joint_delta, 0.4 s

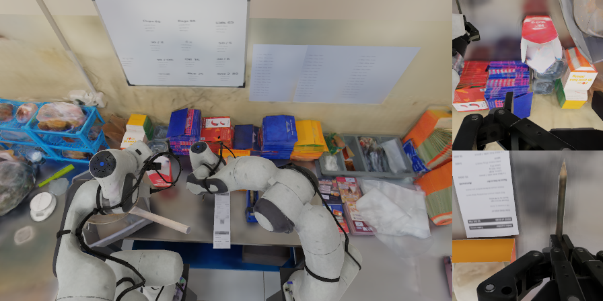R joints 46 32 1 -106 0 137 49, 439 162 64, -1 -1 -100, 5 100 -1, 7. L joints 2 -64 7 -161 6 127 4, 352 364 398, 51 3 -86, -1 100 3, 88. Camera -141 23 1230, 57 3 -82, 4 -100 -1

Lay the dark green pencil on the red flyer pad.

R500403500522501389501493
